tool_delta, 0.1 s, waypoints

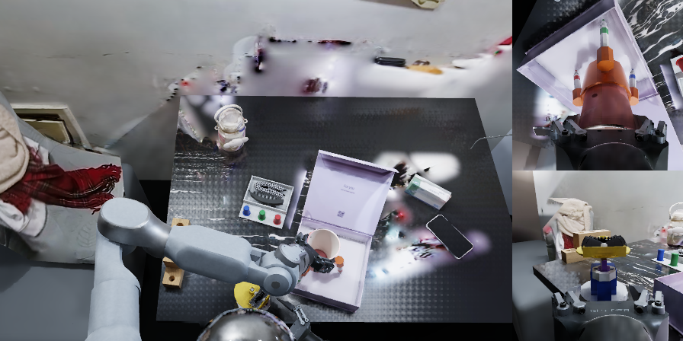R 54 1292 271, -75 21 63, 65 0 76, 76. L 200 1186 417, 49 75 44, -67 0 75, 82. Camera 1344, 1 87 49, 100 -1 0

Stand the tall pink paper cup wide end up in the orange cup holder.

R501500500500500500499 L501499500500500500520
